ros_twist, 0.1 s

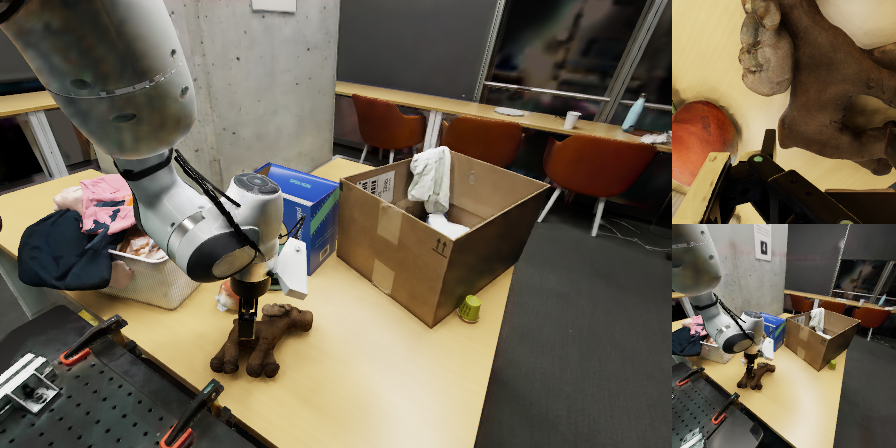R 518 -31 80, 2 19 -98, -77 -63 -13, 80. Camera 186 -432 635, 73 44 -53, 54 -84 5

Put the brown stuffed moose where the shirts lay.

twist: {linear: {x: 0.003, y: 0.015, z: -0.092}, angular: {x: 0.00, y: 0.00, z: 0.00}}
gripper: {position: 0.080}
